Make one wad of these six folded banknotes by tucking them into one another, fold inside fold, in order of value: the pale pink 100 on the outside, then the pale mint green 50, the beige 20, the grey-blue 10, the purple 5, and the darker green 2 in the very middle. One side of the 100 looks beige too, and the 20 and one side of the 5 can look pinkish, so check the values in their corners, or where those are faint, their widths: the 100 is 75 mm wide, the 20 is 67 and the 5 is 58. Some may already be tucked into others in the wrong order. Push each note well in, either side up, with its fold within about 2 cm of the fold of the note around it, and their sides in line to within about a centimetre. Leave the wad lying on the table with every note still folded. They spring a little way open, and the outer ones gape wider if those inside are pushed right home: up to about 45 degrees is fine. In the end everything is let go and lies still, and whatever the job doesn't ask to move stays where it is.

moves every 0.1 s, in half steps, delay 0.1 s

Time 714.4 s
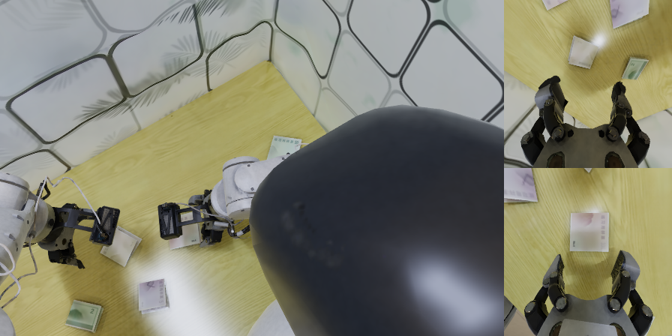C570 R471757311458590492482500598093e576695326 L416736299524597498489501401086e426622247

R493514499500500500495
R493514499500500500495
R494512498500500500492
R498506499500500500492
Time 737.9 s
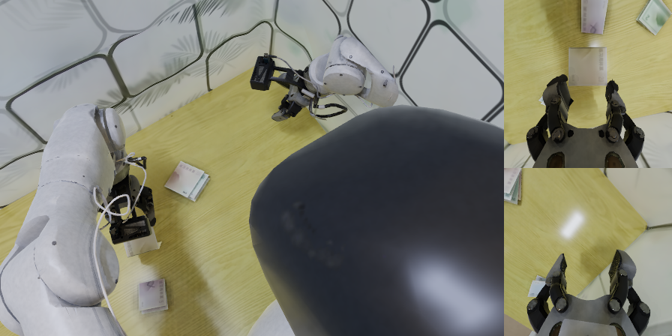C570 R515743382452587512524500597083e613675335 L440736309513592462405501469064e445634269

L526498503500462500500
L527500502500462500500
L527500502500462500500
L526500500500462500500
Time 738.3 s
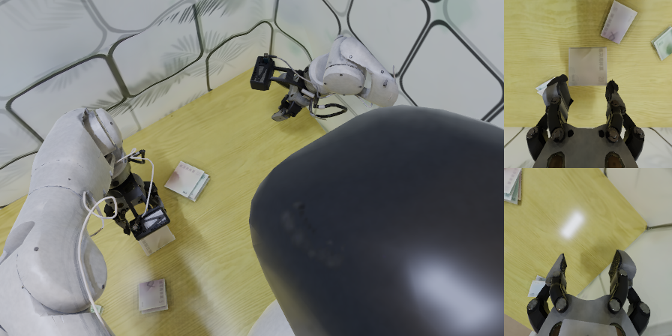C570 R515743382452587512524500597083e613675335 L446736310523592468418501442064e442633267

L526498500498462499500
L526498500498462499500
L527500502500464500500
L528498500500464500500
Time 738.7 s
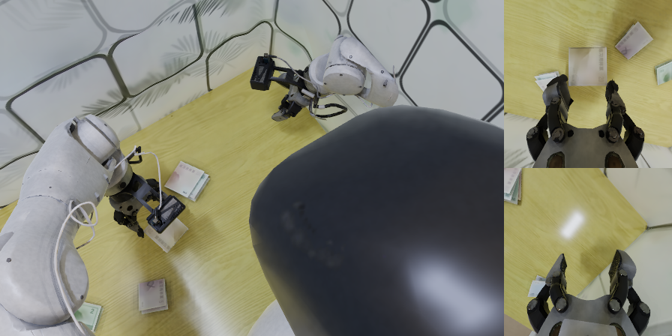C570 R515743382452587512524500597083e613675335 L451736311532592476438500421064e438631263

L528498500501462498500
L527498502500462497500
L528498500498464499500e489484485
L531500500498464499500e493478489
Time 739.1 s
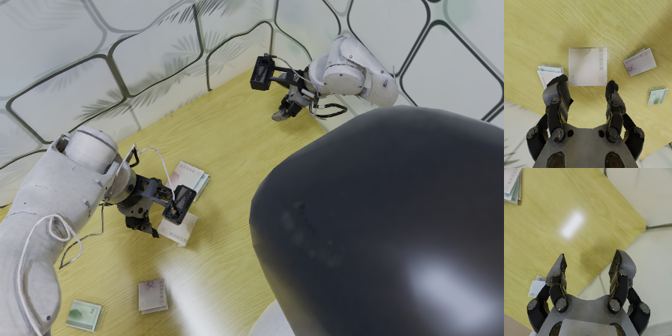C570 R515743382452587512524500597083e613675335 L456736312538592487464501407064e433630258

L522500495499464502500
L522500495499462502500
L528500497498464499500e496478489
L530498498498464499500e504472495
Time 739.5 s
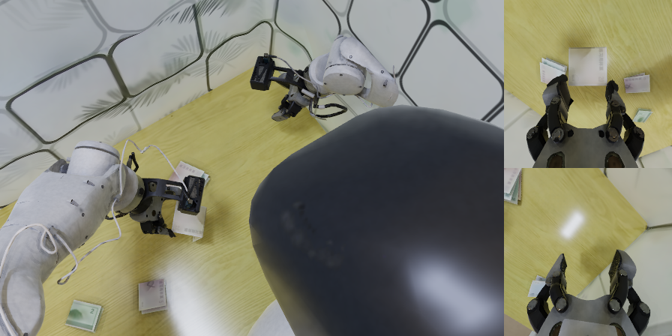C570 R515743382452587512524500597083e613675335 L462736313541591498493501400064e430627254

L521502497499464502500
L524500496499464502500
L524500496499464502500
L525500498500464500500
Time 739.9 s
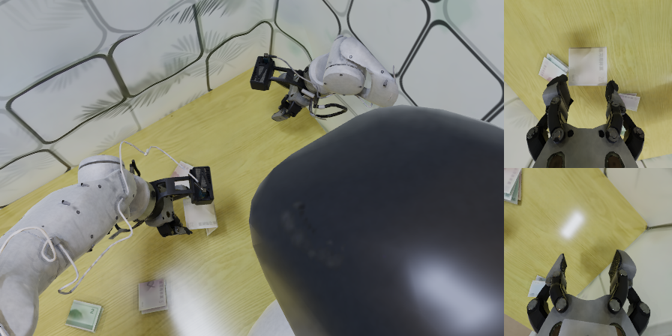C570 R515743382452587512524500597083e613675335 L467736314539591510521501402064e430623253

L524502496498464499500
L525502495497464500500
L525500498499464502500
L530498498500464500500e487506487
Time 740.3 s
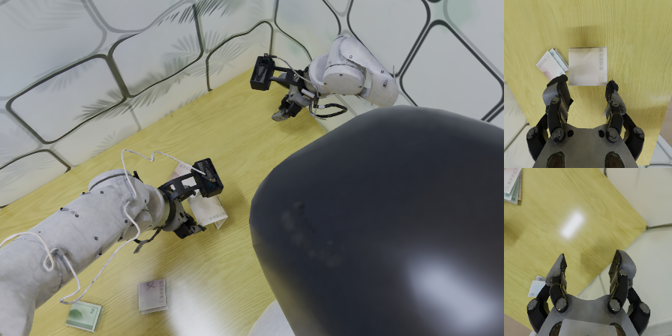C570 R515743382452587512524500597083e613675335 L471736315535592520548501413064e429621251

L530498498500464500500e486512486
L532500495500462497500
L532500495500464497500
L532502495498464499500
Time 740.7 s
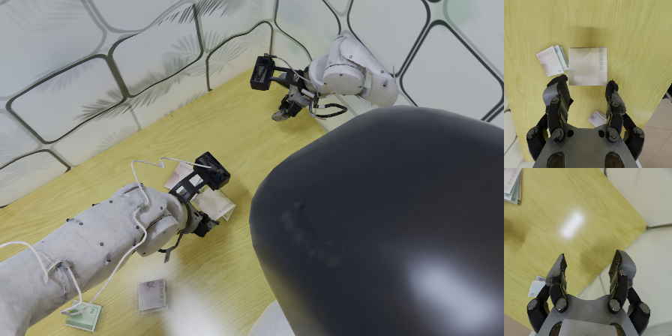C570 R515743382452587512524500597083e613675335 L476736316527591530572502430064e428622250

L531502497498464499500
L534502497498464499500
L532502495498464499500
L535502495500466497500e498536509
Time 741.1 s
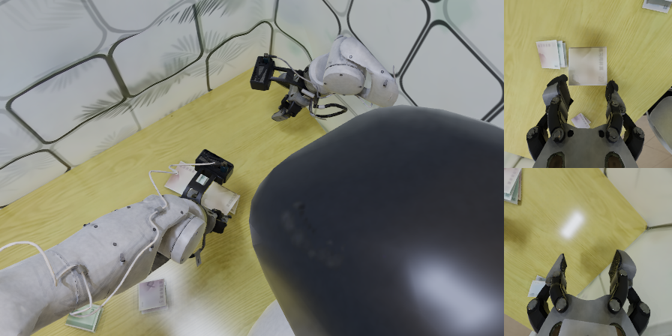C570 R515743382452587512524500597083e613675335 L481736316517591537589502454064e428625251

L534502497500464497500e498542509
L534502497498462496500
L537500499498464499500
L537500499498466499500
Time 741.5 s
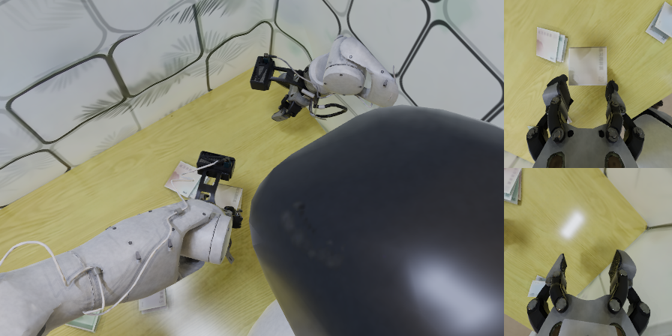C570 R515743382452587512524500597083e613675335 L485736317506591540598501482064e428633253

L537500499500466497500
L533502498500464497500
L535502498500462497500
L534502499501462498500e572444567
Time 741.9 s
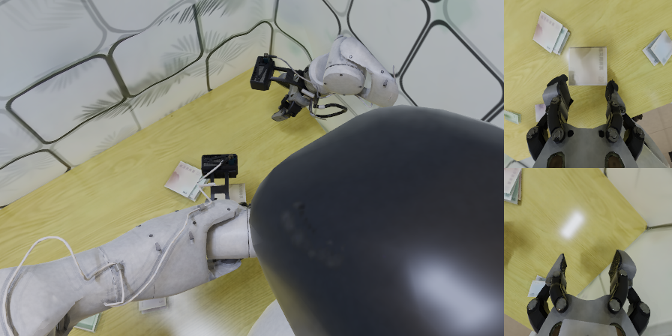C570 R515743382452587512524500597083e613675335 L491736317497592540600500509064e432640258

L521498507503460505500e582436567
L516500508502456507500e577462558
L519504508501454506500e567492547
L525506507502456504500e559514538
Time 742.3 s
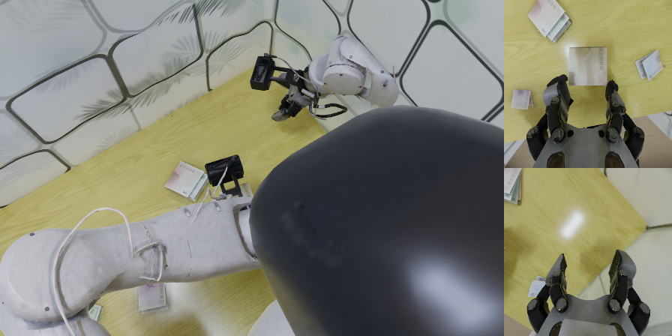C570 R515743382452587512524500597083e613675335 L496737317486592537593500537064e444634268

L529508508502462501500
L530510504500464500500
L529510506500462500500e567492529
L522512508501462498500e567486526
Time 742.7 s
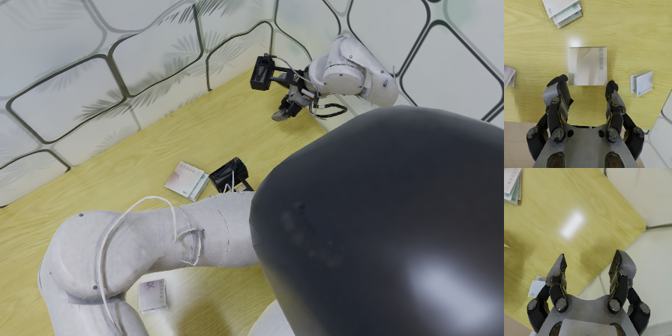C570 R515743382452587512524500597083e613675335 L501738317474592530577501563064e454637274

L509510515503464503500
L480520525502466504500
L463526529502470501500
L466520519500480500500
